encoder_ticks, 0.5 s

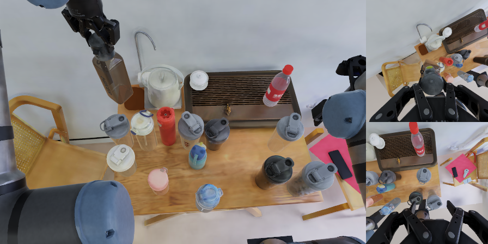R joints -88 -70 -100 -100 90 9, 344 -423 362, 0 1 -100, -14 -99 0, 88. L joints -87 -105 -47 -119 90 30, 556 191 493, -1 0 -100, -46 -89 0, 56. Camera 63 13 997, 45 -3 -89, -7 -100 0
1042,1252,910,907,3076,2155,88,1056,858,1516,694,3073,2389,56

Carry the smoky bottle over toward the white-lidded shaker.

1042,1252,910,907,3076,2155,88,1069,876,1245,947,3073,2401,17
